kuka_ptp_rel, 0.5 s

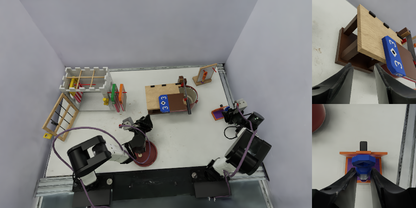R joints -45 88 32 19 -53 -31, 327 -456 90, 91 23 -35, 24 -97 0, 19. L joints -63 103 32 70 -61 -44, 300 18 145, 100 -3 -2, -1 -74 67, 32. Camera -99 -21 995, 49 -3 -87, -7 -100 -1

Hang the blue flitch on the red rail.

R: GRIP(0.0)
L: PTP_REL {A1 -6.72, A2 11.83, A3 12.44, A4 -0.69, A5 -8.10, A6 -19.45}
L: GRIP(32.7)
